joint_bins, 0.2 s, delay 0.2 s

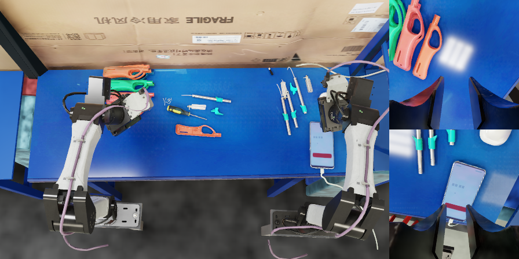R joints -11 83 69 -55 -11 -24, 295 -350 136, 39 11 -92, 26 -97 -1, 27. L joints -2 78 61 -54 24 57, 276 260 124, 28 -41 -87, -88 -47 -6, 35. Camera -79 32 1326, 27 1 -96, 5 -100 0

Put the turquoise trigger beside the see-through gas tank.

done
